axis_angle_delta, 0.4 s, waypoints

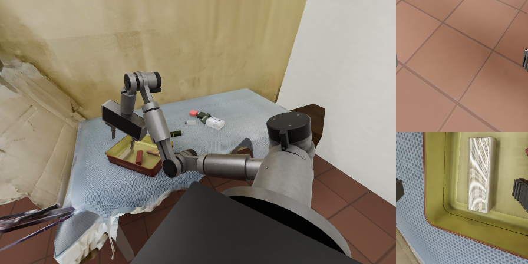R 663 -363 87, 44 0 -90, -88 -22 -43, 80. L 589 396 -228, 73 2 -69, 2 -100 -1, 92. Base. Head -59 35. Camera 109 -47 536, 42 -70 -58, -86 -52 0

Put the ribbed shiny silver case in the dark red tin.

right position: -6.2 -11.0 5.9; rotation: -0.42 -0.56 -0.72 9.4; gripper: 8.0
left position: 0.0 0.0 0.0
base: 0.0 0.0 0.0
head: 0.2 0.0
